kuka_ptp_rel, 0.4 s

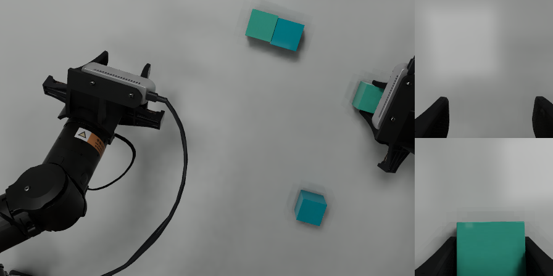R joints -5 91 -93 38 61 -109, 432 -231 356, 58 49 -65, 77 -8 63, 41. L joints -47 76 -69 69 49 -72, 368 143 406, 95 -2 -32, -4 -100 -7, 58. Camera 118 -44 930, 32 8 -95, 24 -97 0

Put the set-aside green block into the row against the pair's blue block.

R: PTP_REL {A1 2.63, A2 -1.75, A3 -4.18, A4 -3.57, A5 3.43, A6 6.47}
R: GRIP(0.0)
